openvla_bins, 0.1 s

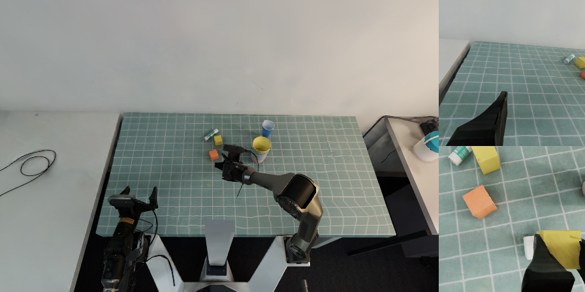R 60 86 1053, 9 2 100, 99 14 -9, 27. L -288 164 911, 10 -65 75, 99 0 -13, 100. Camera 1022, 0 -51 -86

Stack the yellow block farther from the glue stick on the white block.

127 131 126 128 127 126 43 128 128 128 128 128 128 255
